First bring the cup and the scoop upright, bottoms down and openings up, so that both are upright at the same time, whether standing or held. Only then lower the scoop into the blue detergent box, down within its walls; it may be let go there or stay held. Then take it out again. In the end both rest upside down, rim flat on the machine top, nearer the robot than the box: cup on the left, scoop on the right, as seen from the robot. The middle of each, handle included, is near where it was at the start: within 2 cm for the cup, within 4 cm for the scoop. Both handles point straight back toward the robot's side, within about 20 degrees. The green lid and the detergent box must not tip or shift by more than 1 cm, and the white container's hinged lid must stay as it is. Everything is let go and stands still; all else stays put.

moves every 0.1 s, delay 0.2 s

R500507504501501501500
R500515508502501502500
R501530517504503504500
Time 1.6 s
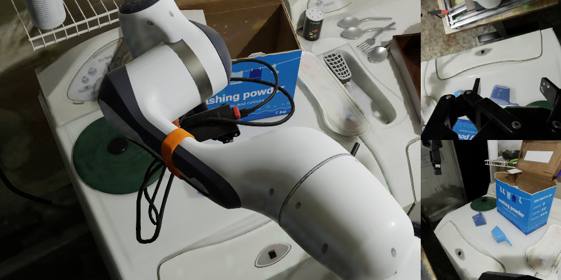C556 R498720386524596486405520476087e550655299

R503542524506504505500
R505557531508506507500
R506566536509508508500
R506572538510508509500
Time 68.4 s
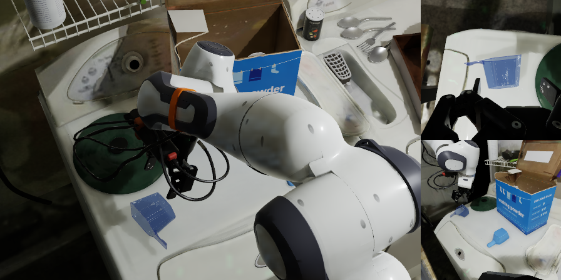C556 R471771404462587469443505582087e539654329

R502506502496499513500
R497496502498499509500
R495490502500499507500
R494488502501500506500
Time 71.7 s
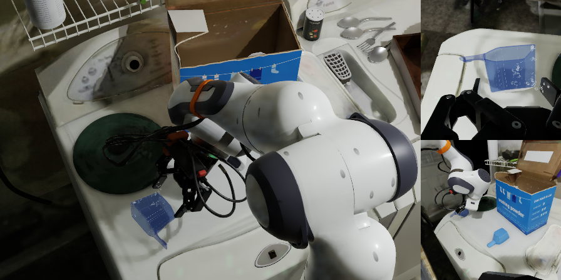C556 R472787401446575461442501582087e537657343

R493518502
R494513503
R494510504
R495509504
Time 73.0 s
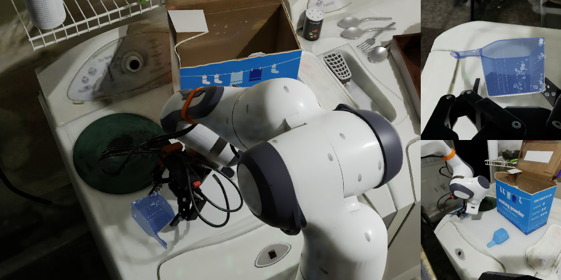C556 R469795401447575461441500581087e535660348

hold
R500499498
R500499498
R500499498
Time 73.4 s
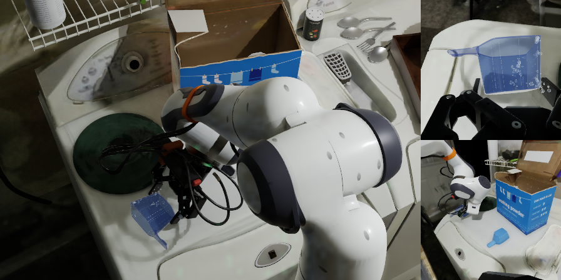C556 R469795402447575462441500581087e535660349

R501499498
R501499498
R501499498
R501499498
R501499498
R501499498
R501499498
R501499498
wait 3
R501499499500500500460
R501499499500500500460
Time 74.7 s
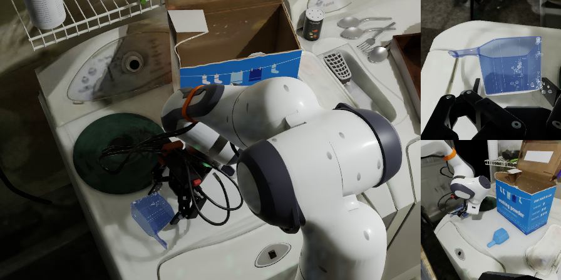C556 R469795402447575461441500581087e535660349

R501499499500500500460
R501499500500500500460
R500500500500500500460
R500500500500500500460
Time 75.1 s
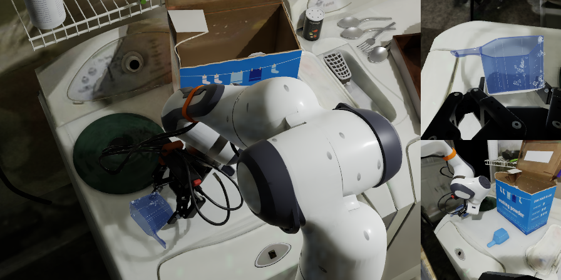C556 R469795401447575461441500581075e535660349

R500500500
hold
R500500500
hold
R501496500501500499490
R502493501501500498490
R506486504504501492490
R510481507507501487490
R515476512511502479490
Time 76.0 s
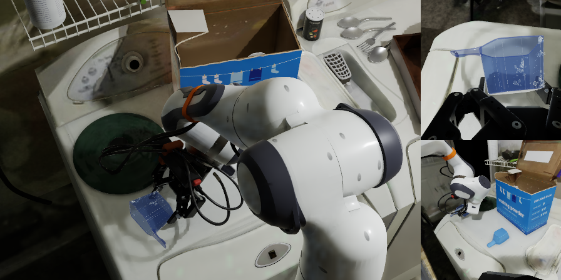C556 R469794402447575461441500581075e535659348

R518473515515503473490
R520474518519505468490
R520475519521505467490
R519479520523506467490
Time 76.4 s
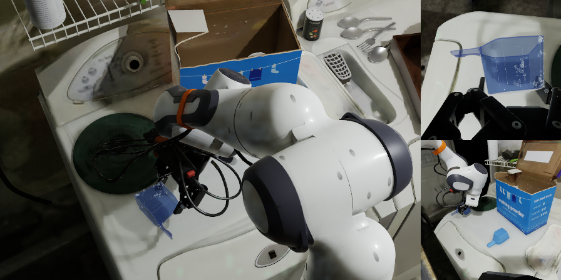C556 R474788405462587468441504581075e536657340

R518482521523506468490
R517487522524506469490
R515490523524505470490
R513494524524505470490
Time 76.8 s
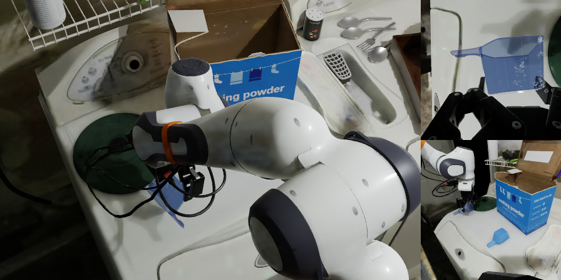C556 R482782410494599487447508584075e537654330

R512496524524504470490
R512499524525504469490
R509503526525504469490
R505509528525504470490
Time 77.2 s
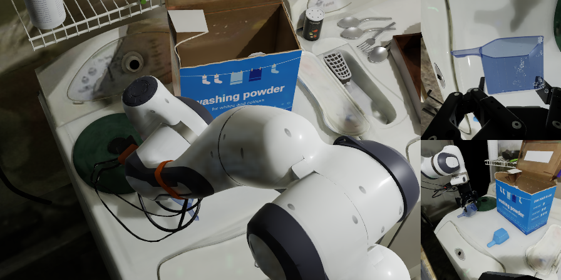C556 R490780415527596510452504588075e536654329

R501514528525503471490
R496518527522502475490
R492521524519501479490
R488522520514501486490
